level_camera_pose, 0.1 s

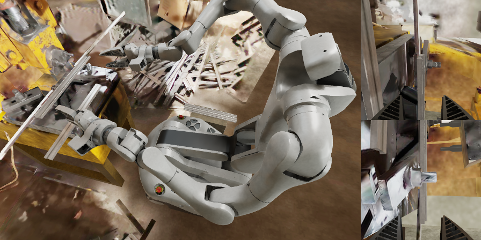R -350 582 749, -98 19 6, -19 -98 5, 51. L -432 578 428, -85 18 49, -17 -98 5, 50. Camera 656, 0 82 57, 100 0 0
R412646437402519506481402505051 L392644357415518549483402505050

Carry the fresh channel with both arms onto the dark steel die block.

R417643437402519507482402504052 L397643356415518549482402505052
